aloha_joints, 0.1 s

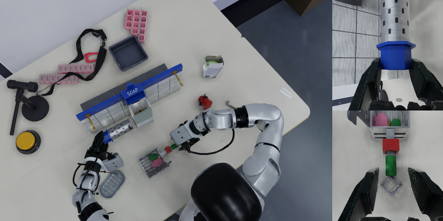R joints -49 -60 52 -26 39 45 35, 232 -46 44, 6 62 -78, 100 -7 2, 42. L joints -49 54 -48 46 20 -49 -2, 388 145 78, 64 -69 -34, -41 6 -91, 37. Camera 80 115 1139, 23 -17 -96, -59 -81 0
[-0.859, 0.943, -0.834, 0.805, 0.341, -0.863, -0.028, 0.45, -0.854, -1.045, 0.905, -0.457, 0.679, 0.789, 0.604, 0.51]

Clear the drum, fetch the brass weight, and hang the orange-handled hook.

[-0.859, 0.943, -0.834, 0.805, 0.341, -0.863, -0.028, 0.00, -0.745, -1.297, 0.741, -0.606, 0.870, 0.825, 0.575, 0.41]
